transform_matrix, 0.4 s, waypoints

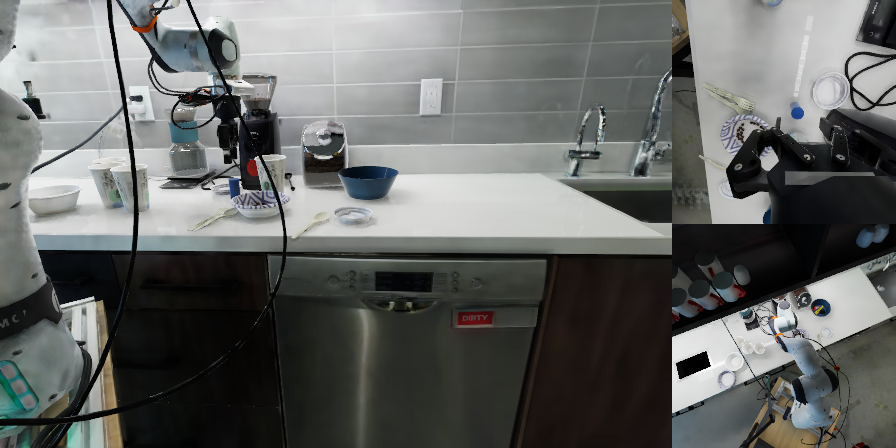R 456 463 116, -5 0 -100, 49 87 -2, 71. Camera 141 -564 297, 51 79 -34, 84 -55 -3
matrix: -0.873 0.485 -0.047 0.456 0.486 0.874 0.004 0.463 0.043 -0.020 -0.999 0.116; gripper: 0.071

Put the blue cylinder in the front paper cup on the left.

matrix: -0.868 0.496 -0.007 0.459 0.496 0.868 0.008 0.464 0.010 0.004 -1.000 0.116; gripper: 0.069
